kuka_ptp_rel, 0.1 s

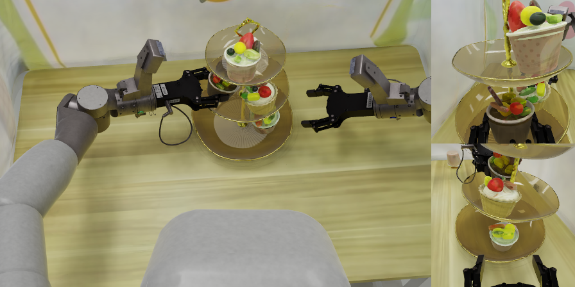R joints 60 45 -70 -44 49 -16 66, 569 -224 108, 29 85 -44, 95 -29 8, 70. L joints -71 13 111 -29 -96 -24 -58, 609 -29 153, 21 -97 -12, -98 -22 2, 56. Camera -79 27 1047, 52 -4 -85, -7 -100 0

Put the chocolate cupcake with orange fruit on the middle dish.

R: GRIP(70.2)
L: GRIP(15.5)
